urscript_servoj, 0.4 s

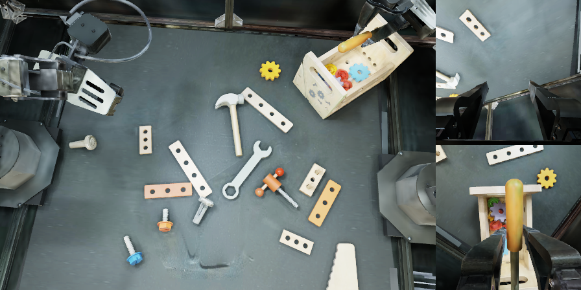R joints -70 -2 12 26 86 -110, 274 -271 199, -23 36 -90, 80 60 4, 18. L joints 13 -24 41 26 61 -62, 138 228 166, 42 -15 -90, 43 90 5, 60. Camera -122 -21 711, 29 3 -96, 9 -100 0
servoj([-1.2215, -0.0419, 0.2107, 0.4509, 1.4934, -1.9283]) # right
rq_move(178) # right
servoj([0.2253, -0.4267, 0.7099, 0.4528, 1.0601, -1.0768]) # left
rq_move(0) # left

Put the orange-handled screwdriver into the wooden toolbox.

servoj([-1.2617, 0.0315, 0.2093, 0.4569, 1.4850, -1.9596]) # right
rq_move(234) # right
